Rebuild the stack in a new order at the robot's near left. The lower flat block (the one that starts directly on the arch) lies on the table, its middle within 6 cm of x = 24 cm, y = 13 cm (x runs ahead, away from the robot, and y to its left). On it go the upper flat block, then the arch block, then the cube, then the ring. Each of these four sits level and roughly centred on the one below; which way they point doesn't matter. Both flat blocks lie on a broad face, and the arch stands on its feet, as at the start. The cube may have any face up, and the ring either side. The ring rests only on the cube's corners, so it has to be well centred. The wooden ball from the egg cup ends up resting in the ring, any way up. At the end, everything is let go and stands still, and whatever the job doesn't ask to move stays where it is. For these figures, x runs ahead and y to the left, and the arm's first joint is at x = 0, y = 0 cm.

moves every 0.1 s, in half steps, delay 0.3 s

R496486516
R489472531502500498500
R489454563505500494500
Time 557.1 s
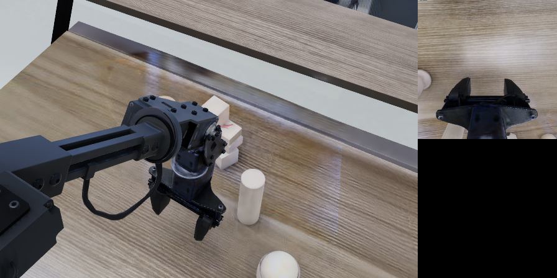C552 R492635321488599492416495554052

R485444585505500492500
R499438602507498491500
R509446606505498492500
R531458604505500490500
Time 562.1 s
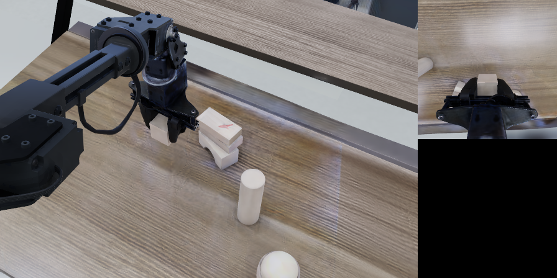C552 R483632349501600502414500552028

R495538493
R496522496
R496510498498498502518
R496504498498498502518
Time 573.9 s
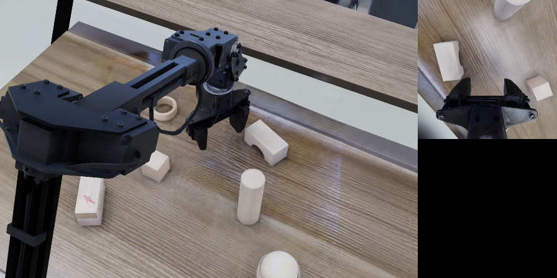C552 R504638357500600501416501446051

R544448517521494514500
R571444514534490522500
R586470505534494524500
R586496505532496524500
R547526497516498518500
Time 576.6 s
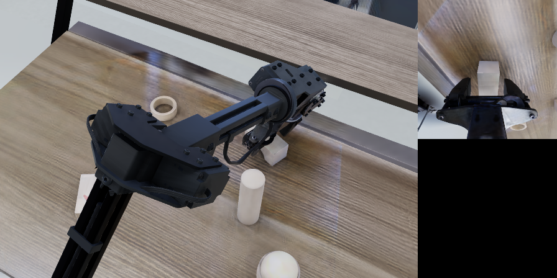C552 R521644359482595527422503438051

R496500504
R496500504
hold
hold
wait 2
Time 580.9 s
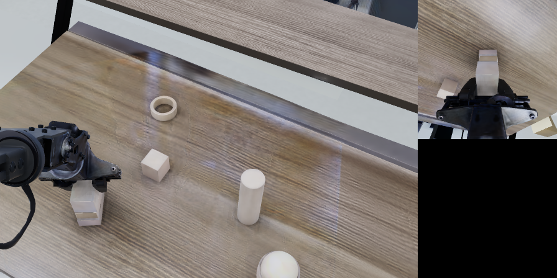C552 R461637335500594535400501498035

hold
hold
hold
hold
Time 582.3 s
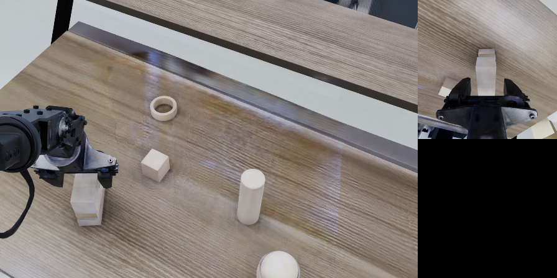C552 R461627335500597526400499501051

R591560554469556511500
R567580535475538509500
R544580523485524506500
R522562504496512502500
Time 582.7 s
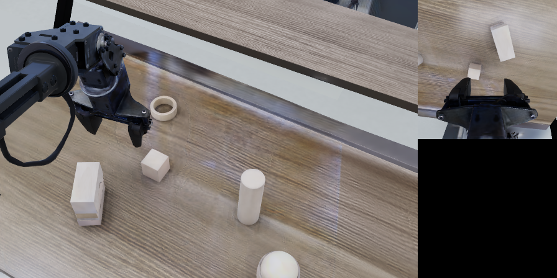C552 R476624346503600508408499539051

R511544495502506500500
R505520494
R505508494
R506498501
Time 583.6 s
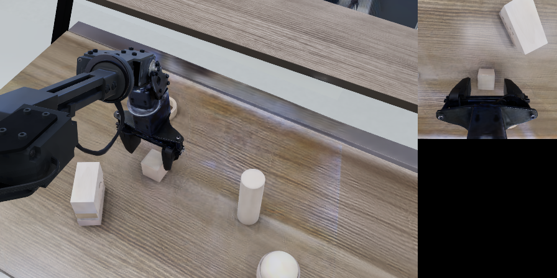C552 R481637347501600502412500547051

hold
R502516500
R500530500
R500536498
R498534498
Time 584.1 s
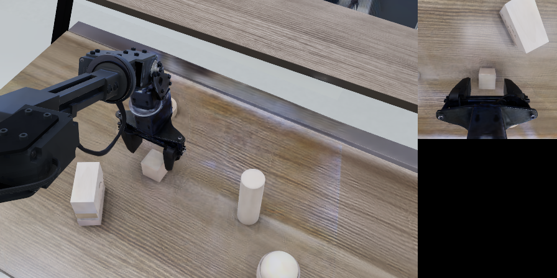C552 R482638348501600503412500548051

R498526498
R498522496
R498514498
R498506498
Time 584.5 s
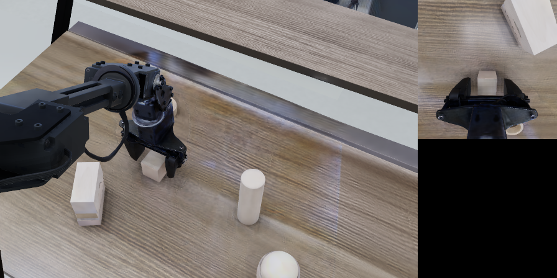C552 R482644348501600503412500548051

hold
hold
hold
R500500500498500500465
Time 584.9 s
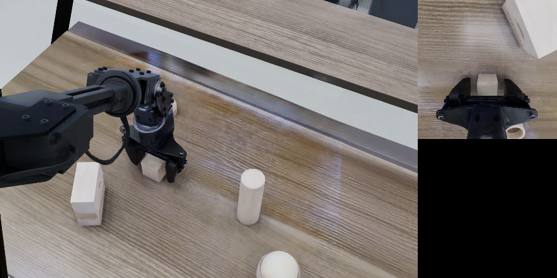C552 R482645348501600503412500548051

R500500500498500500465
R500502500498500500477
R500502502500500500489
R500500502500500500488
R500500500500500500488
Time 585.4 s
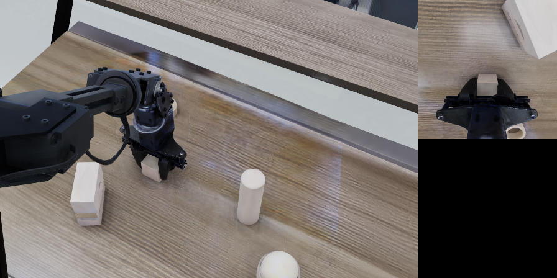C552 R482645348501600502412500548028

R501472508
R502444514
R488402503502488500490
R471372487504476498490
R440372463508454497490
R411394446508434499490
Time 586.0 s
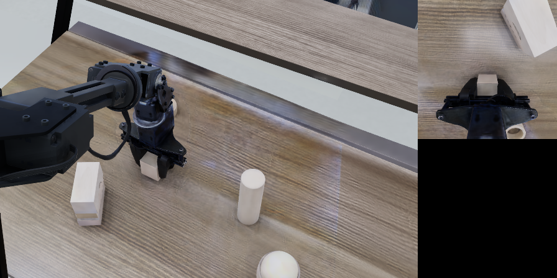C552 R481640346499600496413501548028

R404458441504432500490
R415510449506438499490
R447538468504462498490
R475540487502484500490
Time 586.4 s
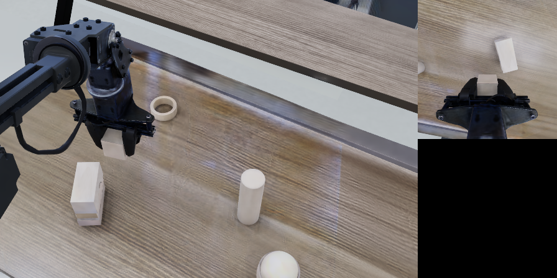C552 R468621338500600499401500515028

R492522499
R496508498
R496500500
R496500500
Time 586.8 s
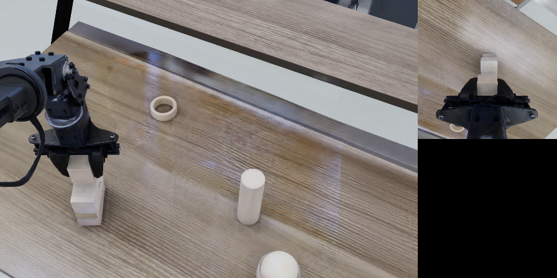C552 R461627334500600502400500500028

R496500500
R496500500
R496500500
hold
hold
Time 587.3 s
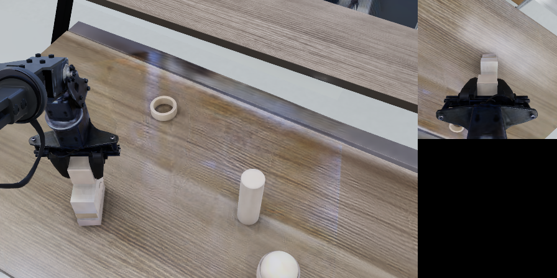C552 R461627334500600502400500499028

hold
R498506498
R500512498
R500514498
R500514500
R498514498
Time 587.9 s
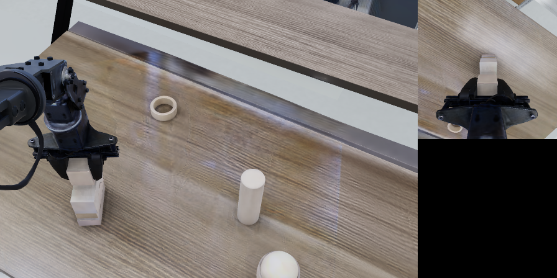C552 R461628334500600502400500498028

R498510498498500500524
R500504498498500500524
R500502500500500500518
hold
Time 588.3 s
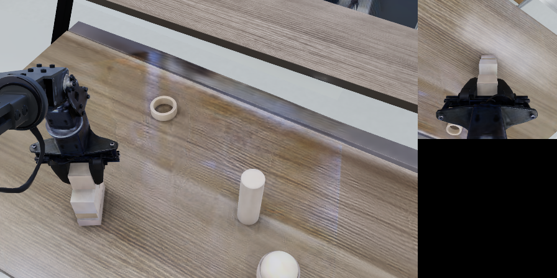C552 R461630334500600502400500498034

hold
hold
hold
hold
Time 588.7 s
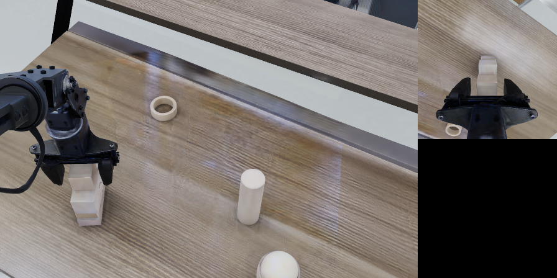C552 R461631334500600502400500497051

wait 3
R501474506
R503446512
R511406525502506498500
R518382534504512498500
R539426571508520499500
R557484601506528499500
R570538612500530498500
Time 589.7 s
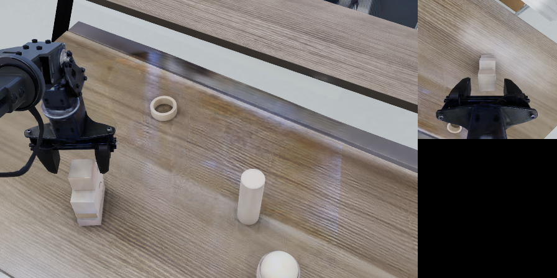C552 R461618336500600497400500498051

R572570612496526498500
R568582612496524498500
R566588612498526500500
R559588589498524500500
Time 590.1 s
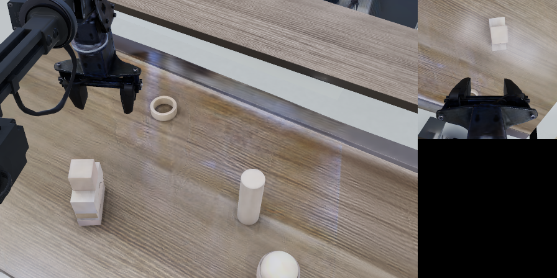C552 R471619357500600503401500514051

R553586570496524500500
R533568530496516500500
R518556498498508500500
R511526491
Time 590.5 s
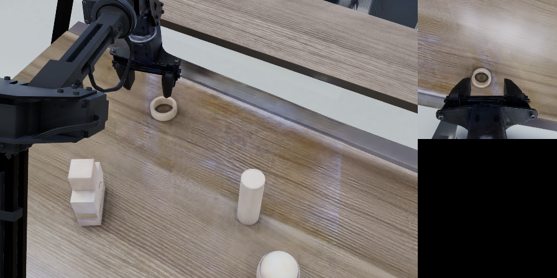C552 R480635377501600503404500528051

R511506493
R512496499
R512496499
R510496499
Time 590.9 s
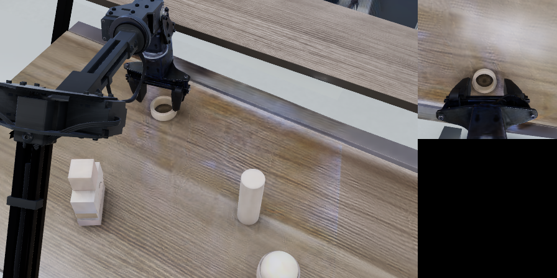C552 R481642377501600501404500530051

R510496499
R508498499
R506498501
R502498500
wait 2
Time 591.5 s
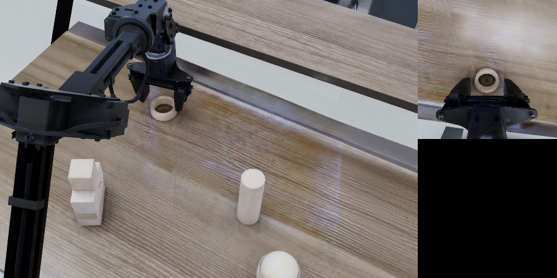C552 R483642377501600501405500531051

R502514500
R502530500
R500530498
R499532494
R500518496
R500510496
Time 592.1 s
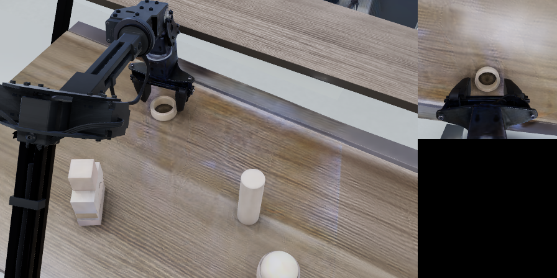C552 R483644377501600503405500531051

R498506498
R498506498
R498504498
R498504498
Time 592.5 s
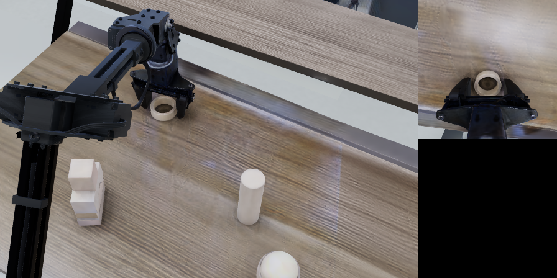C552 R483646377501600502405500532051

hold
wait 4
R500500500500500500477
R500500500500500500477
R500500500500500500487
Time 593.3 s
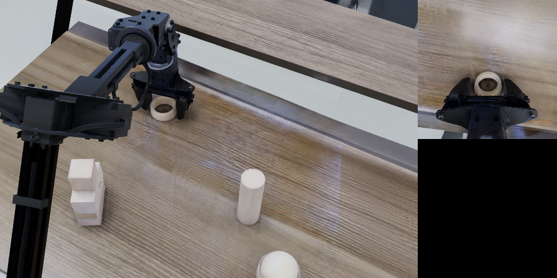C552 R483647377501600502405500532051

R500500500500500500489
R500500500500500500489
R500500500500500500489
R500476502
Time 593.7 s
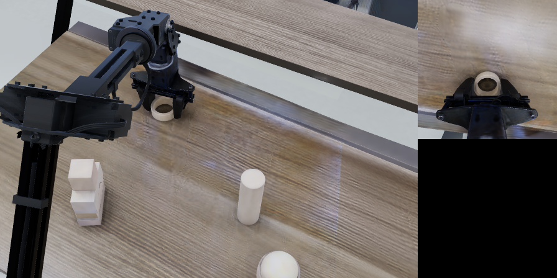C552 R483647377501600502405500532040

R500452504
R483422472500492500490
R466400442504486498490
R454386421506480499490
R452386420508476499490
R445394416506472499490
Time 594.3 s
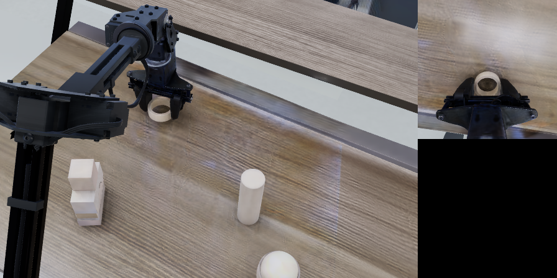C552 R481639369499600497405500530040

R441400411506472499490
R440416405504472498490
R439432399504470498490
R447480414504474498490
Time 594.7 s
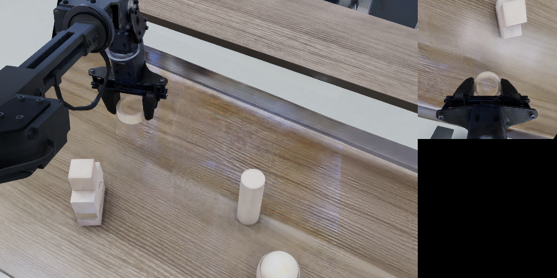C552 R472621353500600499401500516040

R457518431504480498490
R476534463502488498490
R487534487502492500490
R494518499502494500490
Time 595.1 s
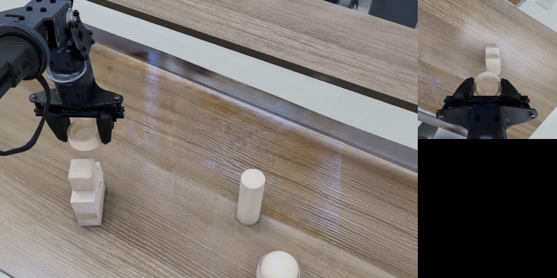C552 R462617335500600500400500502040

R494504497
R496498500
R496496502
R496496500
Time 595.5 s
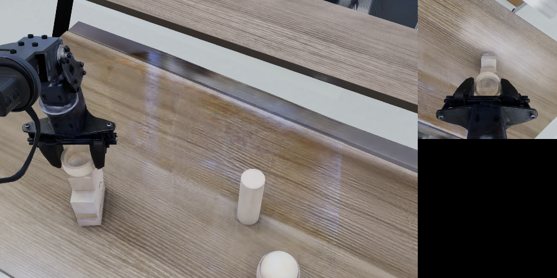C552 R461621334500600501400500499040

R496496502
R496498502
hold
hold
hold
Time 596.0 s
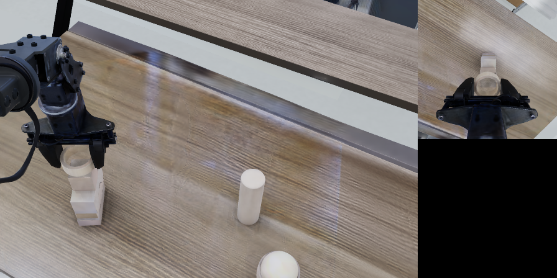C552 R461621334500600501400500498040

R500506500
R500512500
R500514500
R500518496
R500516498
R498518498
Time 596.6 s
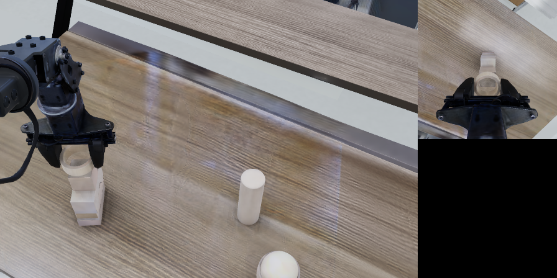C552 R461622334500600502400500498040

R500512498
R498508498
R500506498
R500504498
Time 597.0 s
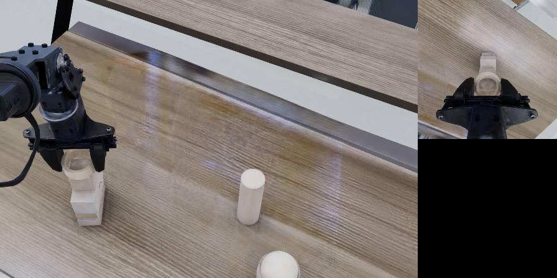C552 R461624334500600502400500497040

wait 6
R500500500500500500514
R500500500500500500512
R500500500500500500509
hold
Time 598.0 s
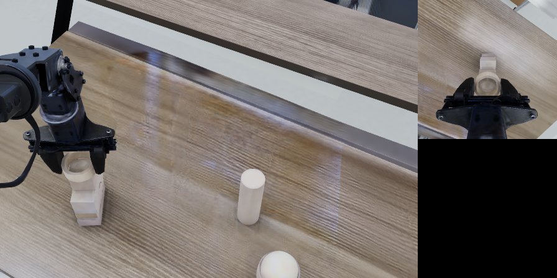C552 R461624334500600502400500497042

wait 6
R500490504
R501480510
R503460508
R503446506
R536434486504504498500
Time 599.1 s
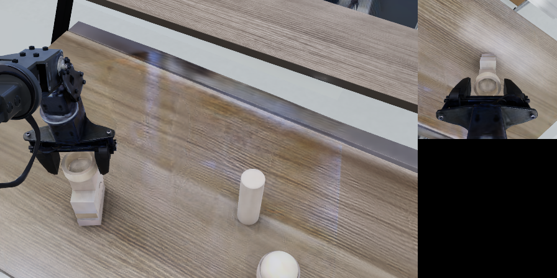C552 R461624333500600501400500497051

R566426467506510499500
R600442452506516499500
R617466444506516499500
R625490439502516498500
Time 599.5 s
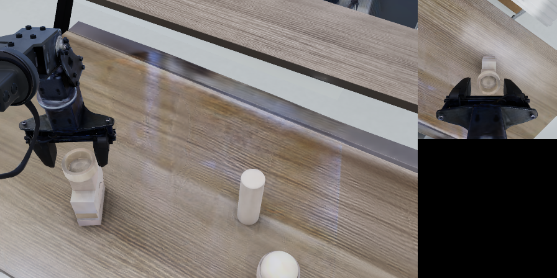C552 R465615330499600498400499497051

R626502435500516498500
R626512435500518498500
R626518437500518498500
R624528437500518500500
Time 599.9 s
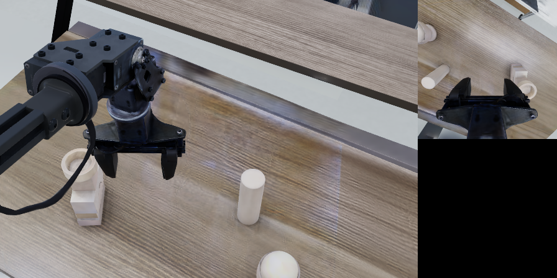C552 R487612321500600501400500502051

R621534441500516500500
R602542451500516500500
R583548459500516498500
R545548475498508500500
